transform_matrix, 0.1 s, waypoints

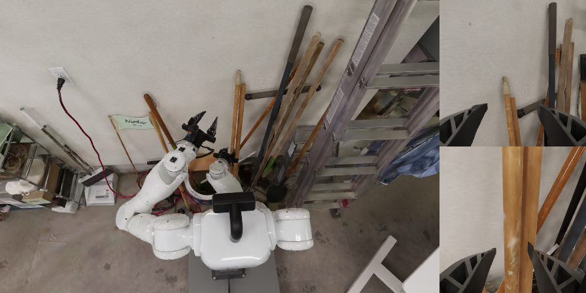R 546 -46 716, 81 -36 -46, -37 -93 8, 39. L 451 60 1193, 85 -53 0, -53 -85 0, 56. Camera -143 42 2003, 49 -2 -87, -6 -100 -1
right matrix: 0.450 -0.371 0.812 0.546 -0.107 -0.925 -0.363 -0.046 0.887 0.076 -0.456 0.716; gripper: 0.039
left matrix: 0.003 -0.534 0.845 0.451 -0.004 -0.845 -0.534 0.060 1.000 -0.001 -0.004 1.193; gripper: 0.056

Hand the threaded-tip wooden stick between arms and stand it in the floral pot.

right matrix: 0.449 -0.372 0.812 0.547 -0.105 -0.925 -0.365 -0.044 0.887 0.078 -0.455 0.716; gripper: 0.038
left matrix: 0.000 -0.535 0.845 0.451 0.001 -0.845 -0.535 0.059 1.000 0.001 0.000 1.197
